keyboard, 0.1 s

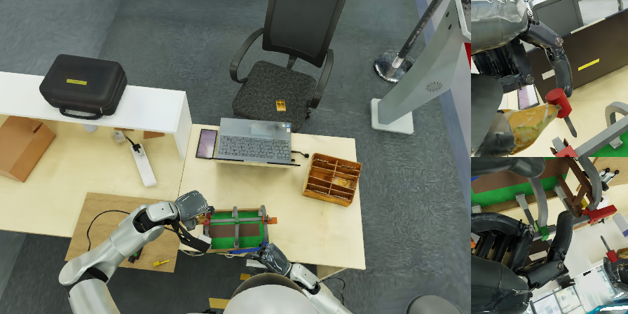R 56 1122 170, -87 48 11, -33 -72 61, 35, tips 26 107 127, 18 148 136, 2 107 74, -19 110 78, -39 109 74. L -83 1066 312, 26 97 1, -68 19 -71, 13, tips 56 -121 107, 57 -144 129, 28 -105 68, 7 -114 72, -12 -119 68. Camera 1320, 1 89 46, 100 -1 0

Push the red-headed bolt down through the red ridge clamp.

R> z5 L> a1 f4 w2 i1 x13
